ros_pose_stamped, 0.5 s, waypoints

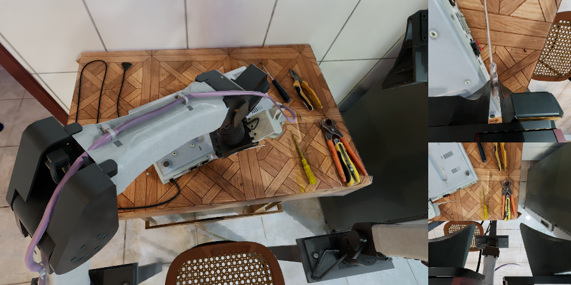R 274 -353 313, 50 -1 -87, -1 -100 1, 87. L 268 -34 73, 1 -30 -95, -99 -12 3, 14. Camera 46 58 589, 44 -12 -89, -13 -99 7
right_pose: {position: {x: 0.2739, y: -0.3528, z: 0.3135}, orientation: {x: 0.966, y: -0.002, z: 0.260, w: 0.006}}
right_gripper: {position: 0.0870}
left_pose: {position: {x: 0.2676, y: -0.0337, z: 0.0735}, orientation: {x: 0.741, y: -0.654, z: 0.105, w: 0.111}}
left_gripper: {position: 0.0145}

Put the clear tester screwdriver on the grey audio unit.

right_pose: {position: {x: 0.2740, y: -0.3527, z: 0.3135}, orientation: {x: 0.966, y: -0.002, z: 0.260, w: 0.006}}
left_pose: {position: {x: 0.3048, y: 0.0821, z: 0.0969}, orientation: {x: 0.961, y: -0.230, z: 0.148, w: 0.039}}
left_gripper: {position: 0.0000}
